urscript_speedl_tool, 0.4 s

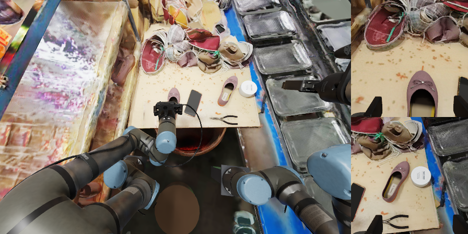R 391 432 228, 2 86 51, 99 3 -9, 88. L -71 696 288, -3 59 81, 100 0 4, 88. Camera 869, -5 96 28, 100 5 0

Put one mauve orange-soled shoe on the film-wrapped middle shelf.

speedl(in_tool([0.000, 0.000, 0.000, 0.00, 0.00, 0.00]), a=5) # right
rq_move(0) # right
speedl(in_tool([-0.125, 0.009, 0.001, -0.11, 0.11, 0.06]), a=5) # left
rq_move(0) # left
